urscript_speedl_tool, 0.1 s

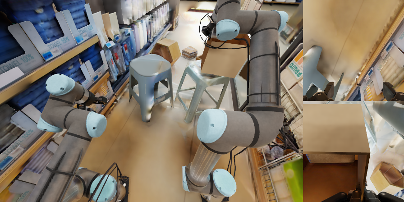R 350 280 774, 19 77 61, -96 1 29, 4. L -319 531 475, -2 87 49, -100 1 -6, 87. Camera 969, 0 73 68, 100 1 0

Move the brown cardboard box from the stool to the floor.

speedl(in_tool([0.030, -0.036, -0.030, 0.09, -0.03, 0.08]), a=5) # right
rq_move(255) # right
speedl(in_tool([0.000, 0.000, 0.000, 0.00, 0.00, 0.00]), a=5) # left
rq_move(1) # left
